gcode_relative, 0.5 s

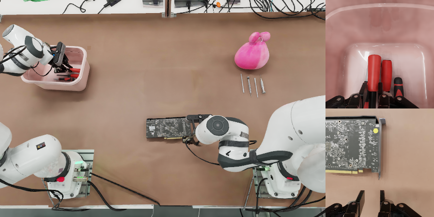R 105 -105 81, 0 11 -99, 7 -99 -11, 26. L 542 592 53, 2 -32 -95, -100 7 -5, 18. Camera -44 38 1051, 32 1 -95, 0 -100 -1

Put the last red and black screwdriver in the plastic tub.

T1 G91 G1 X0.5 Y-0.4 Z-0.2 A0.0 B0.0 C0.0 S26.4
T2 G91 G1 X0.0 Y0.1 Z0.3 A0.0 B0.0 C0.0 S0.0
